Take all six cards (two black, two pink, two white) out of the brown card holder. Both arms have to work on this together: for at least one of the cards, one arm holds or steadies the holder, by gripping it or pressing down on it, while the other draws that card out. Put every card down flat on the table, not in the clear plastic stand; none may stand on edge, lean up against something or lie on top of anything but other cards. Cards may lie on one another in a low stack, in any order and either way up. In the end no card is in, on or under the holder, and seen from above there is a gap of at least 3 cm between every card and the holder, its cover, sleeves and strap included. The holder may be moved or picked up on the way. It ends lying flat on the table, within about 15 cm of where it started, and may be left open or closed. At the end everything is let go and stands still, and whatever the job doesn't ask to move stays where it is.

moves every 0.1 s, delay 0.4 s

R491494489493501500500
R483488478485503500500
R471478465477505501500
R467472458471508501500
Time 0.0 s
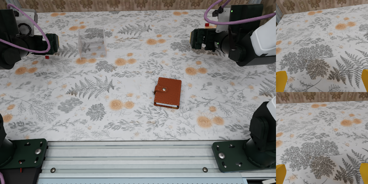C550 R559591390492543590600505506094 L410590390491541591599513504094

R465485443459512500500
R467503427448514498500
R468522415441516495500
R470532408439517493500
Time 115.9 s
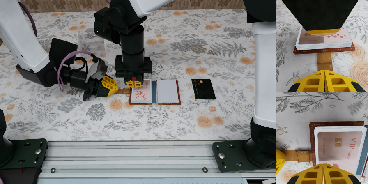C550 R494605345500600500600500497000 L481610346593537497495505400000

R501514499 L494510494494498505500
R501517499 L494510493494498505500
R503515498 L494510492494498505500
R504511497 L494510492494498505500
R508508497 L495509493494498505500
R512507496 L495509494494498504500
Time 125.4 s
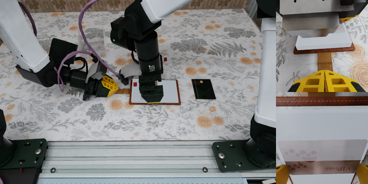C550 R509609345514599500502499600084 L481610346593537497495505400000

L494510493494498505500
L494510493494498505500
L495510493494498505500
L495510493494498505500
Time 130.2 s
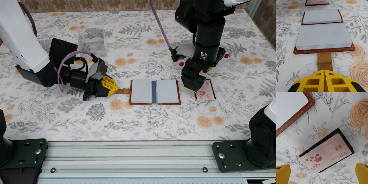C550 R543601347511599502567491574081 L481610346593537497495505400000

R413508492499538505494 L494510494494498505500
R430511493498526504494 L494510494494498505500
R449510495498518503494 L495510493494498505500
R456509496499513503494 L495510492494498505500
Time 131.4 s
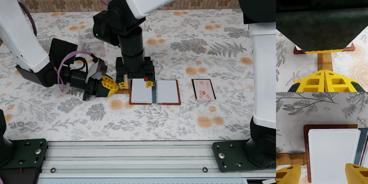C550 R496607346506600502600494500054 L481610346593537497495505400000

R488500495498502502494 L495510493494498505500
R489500495498502502494 L495510494494498505500
R492501495498502502494 L494510494494498505500
R496501496498501501494 L494510493494498505500
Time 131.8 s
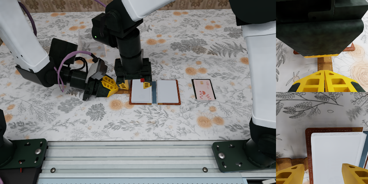C550 R495608346507600501600493499045 L481610346593537497495505400000

R498500498499501500494 L494510493494498505500
R499500499500500500494 L494510493494498505500
R500500499500500500494 L495510493494498505500
R501500499500500500494 L495510493494498505500
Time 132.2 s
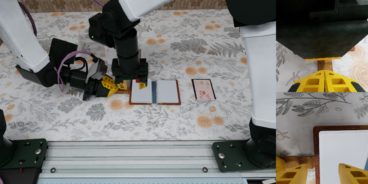C550 R493608346505600500600495498037 L481610346593537497495505400000

R502500500500500500494 L495510493494498505500
R502500500500500499494 L494509494494498505500
R502500500500500499494 L494510494494498505500
R502500500500500499494 L494510494494498505500
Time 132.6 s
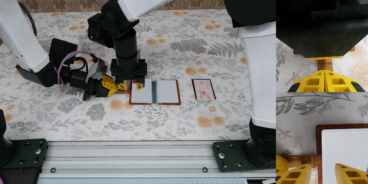C550 R492608345505600500600495497029 L481610346593537497495505400000

R501500500500500500494 L495510492494498505500
R501500500500500500494 L495510492494498505500
R501500499500500500494 L494510493494498505500
L495509495494498504500
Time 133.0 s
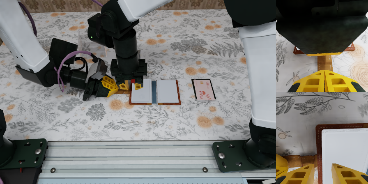C550 R492608345505600500600495497019 L481610346593537497495505400000

L495509494494498504500
L495510493494498505500
L495510493494498505500
L495509494494498505500
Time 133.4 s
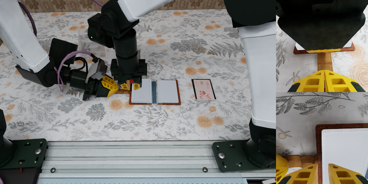C550 R492608345505600500600495497012 L481610346593537497495505400000

R502503499499500499500 L494510494494498505500
R502506500 L494510493494498505500
R502505500 L494510493494498505500
R502505500 L495510493494498505500
R502505500 L495510493494498505500
R501505500 L494510493494498505500
R501504501499500499494 L494510494494498505500
R500504501499500499494 L494510494494498505500
R500503501 L495510493494498505500
R501502501 L495510492494498505500
R501502501 L494510493494498505500
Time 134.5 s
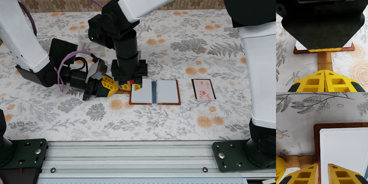C550 R493608345505600500600495497010 L481610346593537497495505400000

R501502501 L494509494494498505500
R497500500500499502500 L495509494494498504500
R494498500501499506500 L495510493494498505500
R493494500502498510500 L495510493494498505500
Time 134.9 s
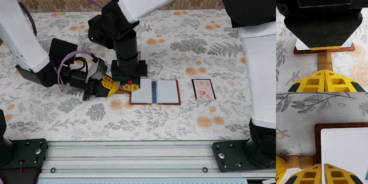C550 R492609345505600499600495497003 L481610346593537497495505400000

R492490501502498514500 L495510494494498505500
R498485500501499518500 L494510494494498505500
R505480499501499520500 L494510493494498505500
R504480499501499516500 L494510493494498505500
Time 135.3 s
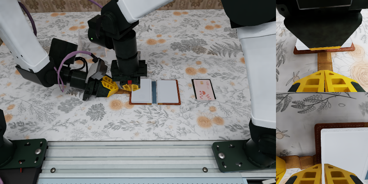C550 R492609345505600499600495497003 L481610346593537497495505400000

R504482499501499510500 L495510493494498505500
R503486498501499505500 L495510493494498505500
R504489499501499503500 L494510493494498505500
R504488499501499503500 L494510493494498505500
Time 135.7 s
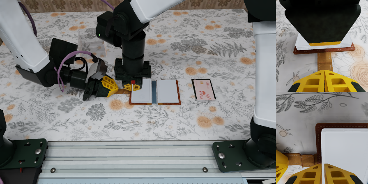C550 R492607345489599499599511497003 L481610346593537497495505400000

R504487499501499503500 L494510494494498505500
R504488499 L495510493494498505500
R503491499 L495510493494498505500
R503496500 L494510493494498505500
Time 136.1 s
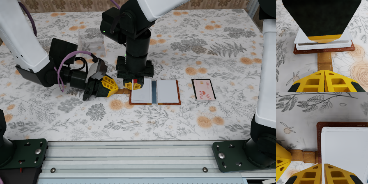C550 R492607345487599499599513497003 L481610346593537497495505400000

R502499500 L494510494494498505500
L494510494494498505500
L495510493494498505500
L495510492494498505500
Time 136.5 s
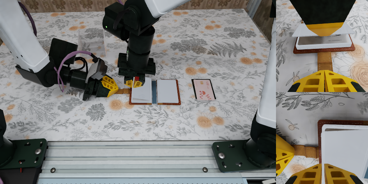C550 R493604345484599500599516497003 L481610346593537497495505400000

L494510493494498505500
L494510494494498505500
R494490501501498515500 L495509494494498504500
R487480503502496530500 L495510493494498505500
R491473502502495540500 L495510493494498505500
R492472502503494543500 L495510494494498505500
R495473502503494544500 L494510494494498505500
R497474502504494545500 L494510493494498505500
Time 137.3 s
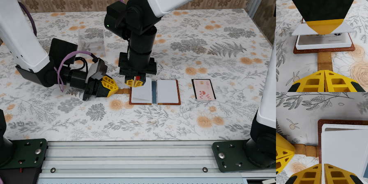C550 R493603345479598500598521498003 L481610346593537497495505400000

R500476502504494543500 L494510493494498505500
R502479502505494541500 L495510493494498505500
R504483501505494536500 L495510493494498505500
R507486499505494532500 L494510493494498505500
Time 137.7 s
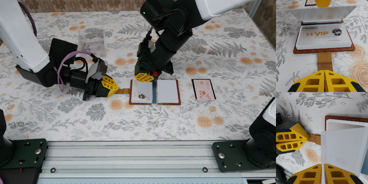C550 R499595345440580501580560498003 L481610346593537497495505400000

R510492498505495526500 L494510494494498505500
R513496497504496521500 L494510494494498505500
R514500496503496515500 L495510493494498505500
R515504496501497510500 L495510492494498505500
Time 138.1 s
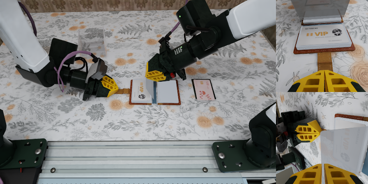C550 R504593345419559502559581497003 L481610346593537497495505400000

R513506496500497507500 L495510493494498505500
R512507496500498505500 L494510494494498505500
R508506497500498503500 L495509494494498505500
R505504498 L494510493494498505500
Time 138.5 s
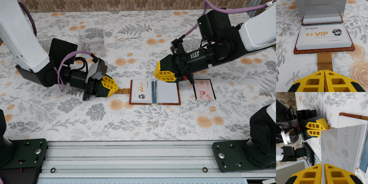C550 R510592344410543502543590498003 L481610346593537497495505400000

R502502499 L494510493494498505500
R500500501 L494510493494498505500
R498500501500498501528 L495510493494498505500
R497500501500498501528 L495510493494498505500
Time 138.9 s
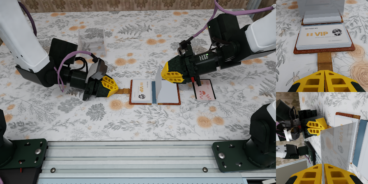C550 R514592344408539503539592498002 L481610346593537497495505400000

R496498503502498502516 L494510494494498505500
R495497506505498503500 L494510494494498505500
R495496507506498503500 L494510493494498505500
R495496508506498503500 L495510492494498505500
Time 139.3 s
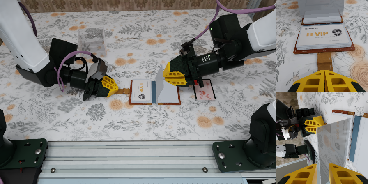C550 R516593343409541501540591494030 L481610346593537497495505400000

R503505503501500488520 L495510493494498505500
R511513498496501472520 L495510494494498505500
R513510500497502460511 L495509494494498505500
R512505501500501454500 L494510493494498505500
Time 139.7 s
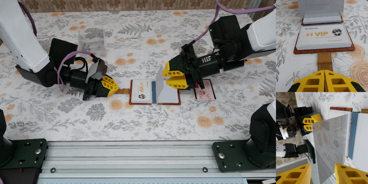C550 R516594342409541501541591493030 L481610346593537497495505400000

R511503502502501453500 L494510493494498505500
R512505504502502453500 L494510493494498505500
R516509504502503456500 L494510493494498505500
R519513504501503458500 L495510493494498505500
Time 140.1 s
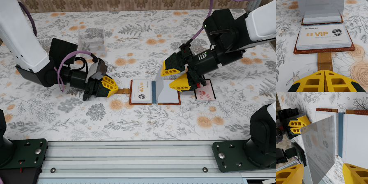C550 R517595343420560499560579491049 L481610346593537497495505400000

R527518504501503463500 L495510493494498505500
R532518504501503467500 L495510494494498505500
R536518506502504472500 L494510494494498505500
R535519507503503475500 L494510494494498505500
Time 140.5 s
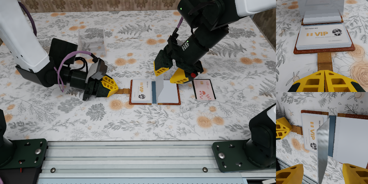C550 R516595344454589500589546500049 L481610346593537497495505400000

R531518505502502479500 L494510493494498505500
R528517502501502482500 L495510493494498505500
R522507498499502486500 L495510492494498505500
R517498494498502490500 L495510493494498505500
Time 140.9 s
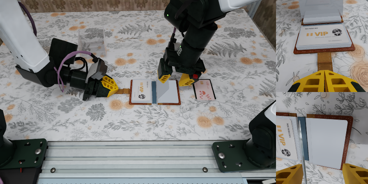C550 R524601343479598499598521499049 L481610346593537497495505400000

R507485494498503492500 L494510494494498505500
R497474498499505493500 L495509494494498504500
R474471506503506494460 L494510493494498505500
R456475508504507494460 L495510493494498505500
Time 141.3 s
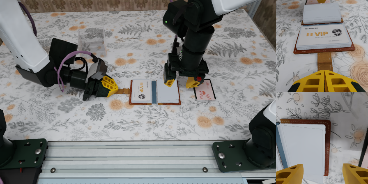C550 R529604343490599498599510498049 L481610346593537497495505400000

R443493506503506493469 L495510494494498505500
R440507505502506491490 L494510494494498505500
R444518505502506491500 L494510493494498505500
R448523506503505493500 L494510493494498505500
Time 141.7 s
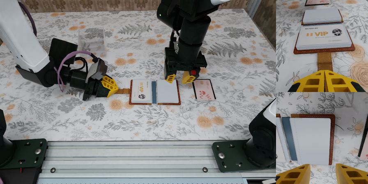C550 R521596344491600499600509499010 L481610346593537497495505400000

R465522506503505494500 L495510493494498505500
R478520506503504495500 L495510493494498505500
R490511508504504497500 L495510493494498505500
R493505509505504498500 L494510494494498505500
